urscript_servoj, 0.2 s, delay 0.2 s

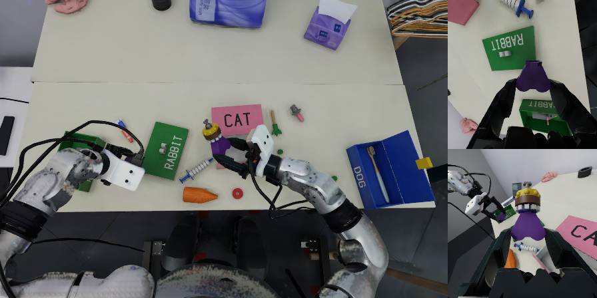R joints -52 -48 46 -6 82 29 19, 299 47 152, 22 93 -29, 86 -32 -40, 51. L joints -68 110 -79 -16 -17 -9 -59, 225 270 101, 18 -16 -97, -96 18 -21, 51. Camera 146 34 691, 27 2 -96, 19 -98 3
servoj([-0.9015, -0.8319, 0.7958, -0.1127, 1.4291, 0.5073, 0.3239]) # right
rq_move(97) # right
servoj([-1.1836, 1.9126, -1.3812, -0.2742, -0.3020, -0.1531, -1.0291]) # left
rq_move(97) # left

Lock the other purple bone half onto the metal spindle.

servoj([-1.0550, -0.8743, 0.8037, 0.0346, 1.5581, 0.7453, 0.5060]) # right
rq_move(224) # right
servoj([-1.2804, 1.8719, -1.2705, -0.3990, -0.2478, -0.0555, -1.0189]) # left
rq_move(226) # left
